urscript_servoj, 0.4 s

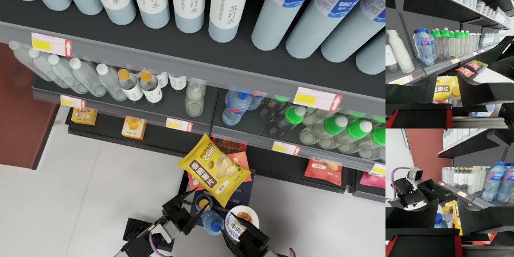R joints 57 40 49 16 0 0, 154 -8 468, 49 77 42, 84 -54 1, 50. L joints -39 32 43 12 0 1, 205 85 439, 71 -58 39, -63 -78 -1, 54. Camera 218 113 1262, 23 5 -97, 22 -97 0
servoj([1.0002, 0.7012, 0.8555, 0.2743, -0.0008, -0.0063]) # right
rq_move(109) # right
servoj([-0.6775, 0.5571, 0.7526, 0.2102, 0.0029, 0.0136]) # left
rq_move(96) # left

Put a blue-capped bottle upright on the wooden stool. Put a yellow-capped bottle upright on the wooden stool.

servoj([0.8700, 0.7383, 0.9345, 0.2001, 0.0079, -0.0070]) # right
rq_move(108) # right
servoj([-0.5430, 0.5969, 0.8302, 0.1324, -0.0056, 0.0026]) # left
rq_move(98) # left
